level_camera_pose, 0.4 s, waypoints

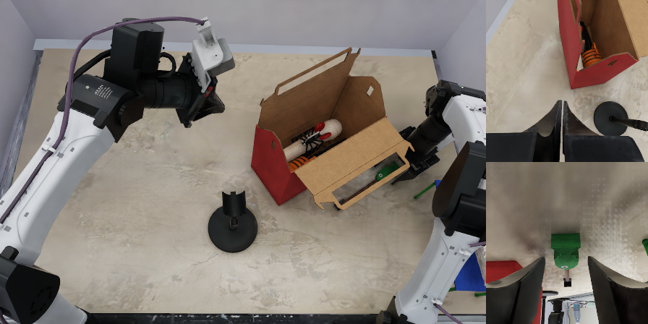R 387 842 362, -15 98 -12, 56 -2 -83, 55. L -25 581 377, 82 48 32, 37 -1 -93, 0. Camera 862, 3 91 41, 100 -3 0
R597711340485598488556498417055 L494645344582548532537499407000

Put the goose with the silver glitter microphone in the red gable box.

R602689345497600493553495415070
